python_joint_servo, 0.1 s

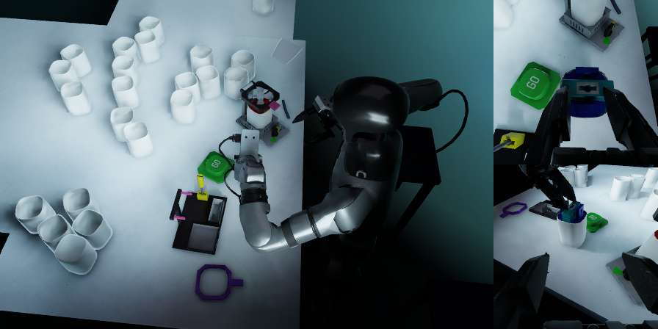R joints 49 -57 -14 -38 44 -6 26, 175 -167 137, 70 60 -38, 65 -76 -1, 79. L joints -69 44 -51 -13 -59 58 -14, 288 -37 120, 21 -69 -69, -96 -28 -1, 36. Camera 58 608 1090, 20 -53 -83, -94 -35 0
right.servo_j([0.852, -0.993, -0.253, -0.663, 0.769, -0.105, 0.457])
right.gripper.move(0.079)
left.servo_j([-1.204, 0.772, -0.894, -0.230, -1.036, 1.019, -0.237])
left.gripper.move(0.036)

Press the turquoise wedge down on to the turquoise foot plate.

right.gripper.move(0.080)
left.servo_j([-1.172, 0.777, -0.926, -0.235, -1.008, 0.996, -0.234])
